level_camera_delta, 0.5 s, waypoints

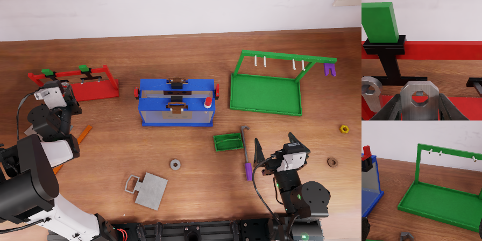R 258 630 181, -13 12 98, 98 -10 14, 91. L -389 686 371, -17 21 96, 98 1 17, 32. Camera 797, 0 94 35, 100 0 0

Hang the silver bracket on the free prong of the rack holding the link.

R500500500500500500500 L496496506499503500468
